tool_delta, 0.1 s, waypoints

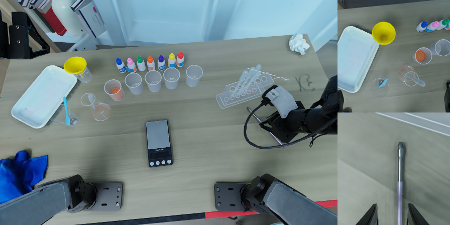R 291 511 151, -22 94 26, 80 2 60, 29. L -281 260 220, 3 90 43, 100 -2 -1, 98. Camera 553, -1 94 34, 100 1 0

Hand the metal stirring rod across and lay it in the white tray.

R504507525498499503499
